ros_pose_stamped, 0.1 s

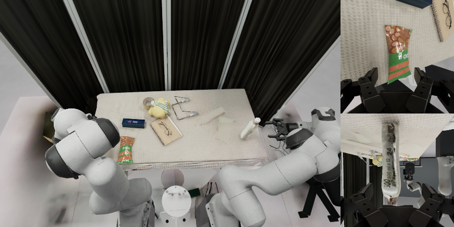R 412 -565 158, 12 97 -23, -99 12 0, 85. L 356 436 138, -2 -53 -85, -3 -85 53, 64. Camera -160 47 1185, 56 0 -83, -1 -100 0
right_pose: {position: {x: 0.4124, y: -0.5645, z: 0.1585}, orientation: {x: -0.519, y: 0.587, z: 0.413, w: 0.465}}
right_gripper: {position: 0.0850}
left_pose: {position: {x: 0.3555, y: 0.4360, z: 0.1377}, orientation: {x: 0.961, y: -0.016, z: -0.006, w: 0.277}}
left_gripper: {position: 0.0641}

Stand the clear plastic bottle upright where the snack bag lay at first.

finished: true
